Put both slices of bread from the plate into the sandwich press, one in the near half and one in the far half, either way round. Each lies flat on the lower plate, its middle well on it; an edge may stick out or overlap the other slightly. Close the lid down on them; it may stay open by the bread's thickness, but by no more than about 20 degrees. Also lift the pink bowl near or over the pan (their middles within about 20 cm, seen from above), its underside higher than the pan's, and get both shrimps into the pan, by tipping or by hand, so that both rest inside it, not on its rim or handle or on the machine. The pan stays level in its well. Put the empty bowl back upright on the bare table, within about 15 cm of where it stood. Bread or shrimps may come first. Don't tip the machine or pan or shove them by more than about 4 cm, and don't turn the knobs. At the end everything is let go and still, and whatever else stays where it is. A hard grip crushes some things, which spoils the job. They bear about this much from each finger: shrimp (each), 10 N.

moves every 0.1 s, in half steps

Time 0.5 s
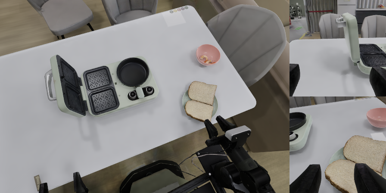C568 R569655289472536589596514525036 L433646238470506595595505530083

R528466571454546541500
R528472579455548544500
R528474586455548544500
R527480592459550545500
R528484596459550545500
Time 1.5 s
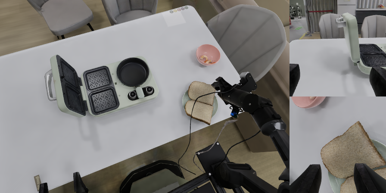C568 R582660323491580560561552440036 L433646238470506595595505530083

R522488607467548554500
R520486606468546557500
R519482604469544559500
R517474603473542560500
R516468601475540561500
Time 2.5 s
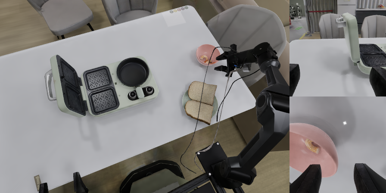C568 R596675366463586535479529407036 L433646238470506595595505530083

R480414504507500515500
R477412492509494511500
R477412492511492510500
R477412492512492508500
R477412492512492508500
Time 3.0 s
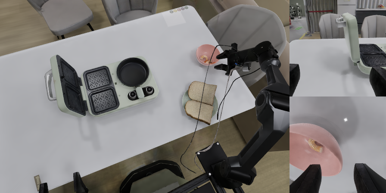C568 R596674366461585535476528407036 L433646238470506595595505530083

R480422491511492506500
R486440493508494503500
R491464495
R496486494
R497498497
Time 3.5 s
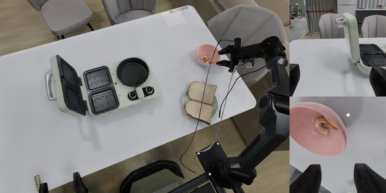C568 R593664366458583538478532408036 L433646238470506595595505530083

hold
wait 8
R497532503
R492564506499500502500
R487578513
R485584518
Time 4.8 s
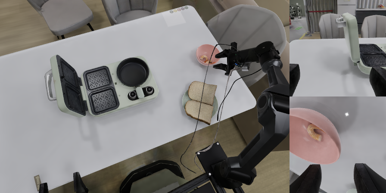C568 R592670365457582537477530407036 L433646238470506595595505530083

R482572521
R482560521
R482548521
R482542521503498497500
R485534520
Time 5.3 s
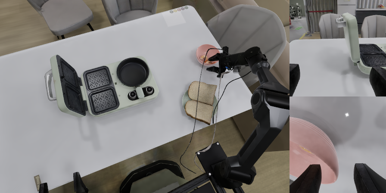C568 R589682368457582537477530407036 L433646238470506595595505530083

R485528518
R489518513
R494508511
R499504510
R499502508
R501502509
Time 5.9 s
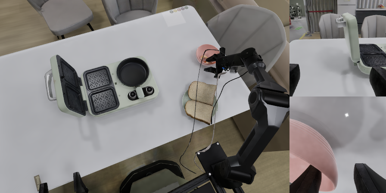C568 R587685370457583537477530407036 L433646238470506595595505530083

R501502509
R500502506
hold
hold
hold
